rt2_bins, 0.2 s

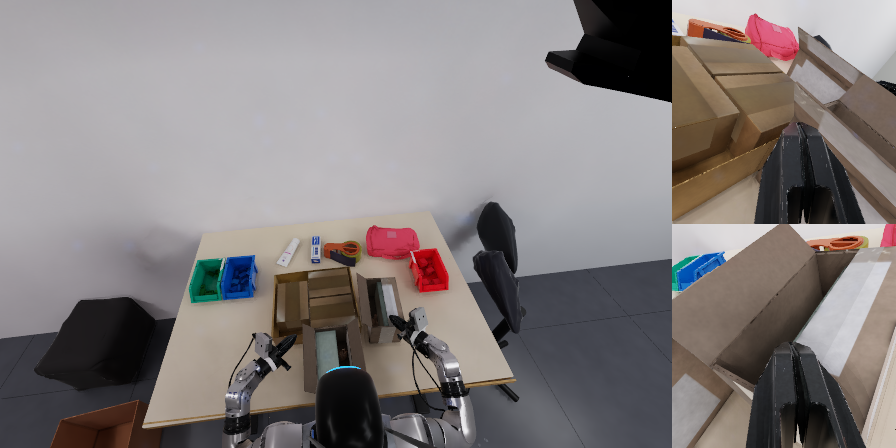R 327 -177 144, 75 62 -22, 55 -78 -30, 0. L 272 141 165, 71 -70 -10, -61 -68 40, 0. Camera -82 9 1015, 70 -2 -71, -5 -100 -2

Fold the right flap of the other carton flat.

0 116 142 135 127 130 135 255 128 128 128 128 128 128 255
